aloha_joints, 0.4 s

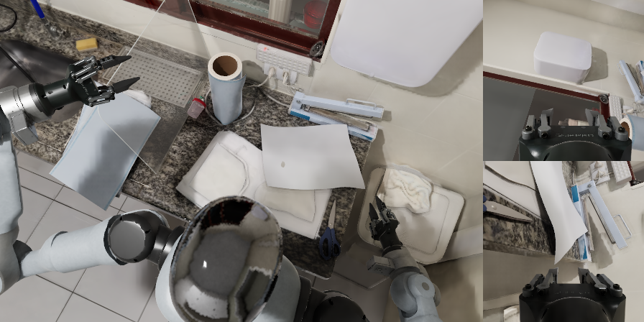R joints -146 31 78 133 -14 4 -7, 381 -303 67, 83 37 -41, 47 -9 88, 33. L joints 135 -38 -147 -116 -55 -21 65, 285 351 502, 75 -67 -4, -17 -13 -98, 54. Camera -45 -36 1076, 36 15 -92, 38 -92 0
[2.357, -0.657, -2.562, -2.027, -0.953, -0.372, 1.127, 0.53, -2.544, 0.539, 1.370, 2.323, -0.249, 0.075, -0.119, 0.33]

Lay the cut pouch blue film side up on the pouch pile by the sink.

[2.335, -0.657, -2.549, -2.080, -0.947, -0.399, 1.092, 0.52, -2.536, 0.502, 1.324, 2.322, -0.318, 0.041, -0.069, 0.32]
